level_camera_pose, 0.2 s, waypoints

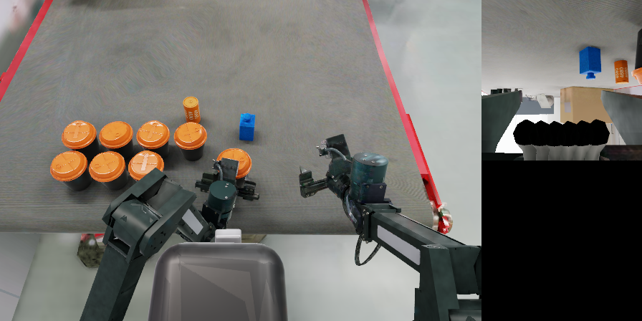R 202 687 440, -30 51 81, -94 0 -35, 87. L -6 795 481, 21 36 91, -97 0 23, 67. Camera 842, 1 84 55, 100 -2 0
R550672360470551581406500465087 L498699370521536591403500523067

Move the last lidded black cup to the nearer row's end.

R551672360470551581406500465087 L480698370499534594400500499056
